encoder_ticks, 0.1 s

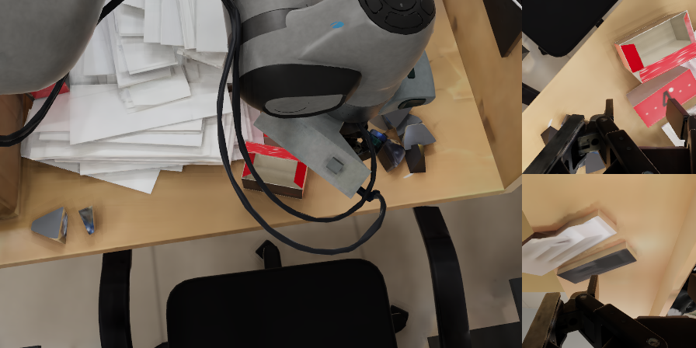R joints -2 -64 -8 -159 -5 127 -6, 353 -506 403, 51 -1 -86, -1 100 -2, 87. L joints -17 39 -55 -103 41 115 -44, 288 -101 128, 5 11 -99, 70 70 11, 56. Camera 6 -11 861, 32 0 -95, -13 -99 -5
2030,1324,1955,242,1993,3488,1974,87,1854,2489,1418,880,2514,3362,1547,56

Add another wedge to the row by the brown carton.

2030,1324,1955,242,1993,3488,1974,88,1758,2565,1451,1010,2541,3311,1633,55
